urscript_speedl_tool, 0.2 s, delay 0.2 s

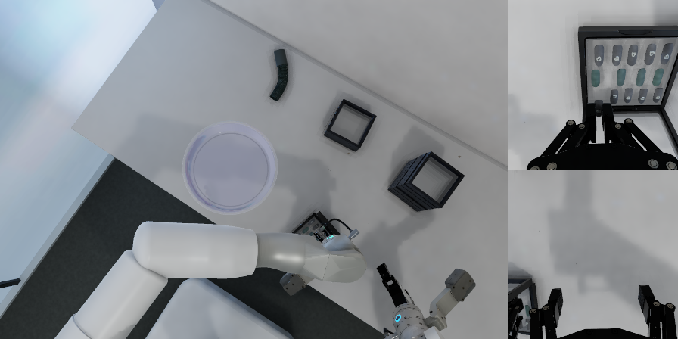R 310 1061 -109, 8 93 37, 63 24 -74, 72. L 180 1122 -25, 9 99 8, -67 0 75, 6. Camera 1158, 0 99 13, 100 0 0

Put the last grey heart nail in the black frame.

speedl(in_tool([0.000, 0.000, 0.000, 0.00, 0.00, 0.00]), a=5) # right
rq_move(0) # right
speedl(in_tool([0.001, -0.001, 0.002, 0.00, 0.00, 0.00]), a=5) # left
rq_move(241) # left
